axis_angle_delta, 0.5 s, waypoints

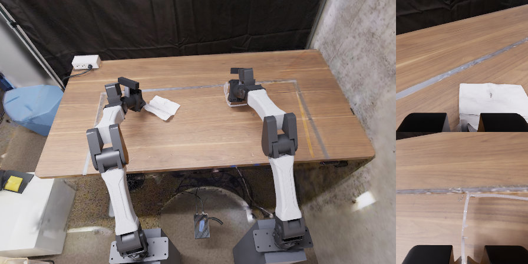R 626 -152 51, 71 24 -66, 12 -97 -23, 6. L 631 268 56, 75 -47 -47, -51 -86 4, 7. Camera -108 37 891, 55 -2 -83, -7 -100 -2

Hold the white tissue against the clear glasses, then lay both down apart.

right position: -0.1 -0.6 -1.2; rotation: -0.02 0.97 -0.24 2.1; gripper: 0.0
left position: 1.2 1.3 -2.8; rotation: -0.14 -0.86 -0.49 4.7; gripper: 0.0
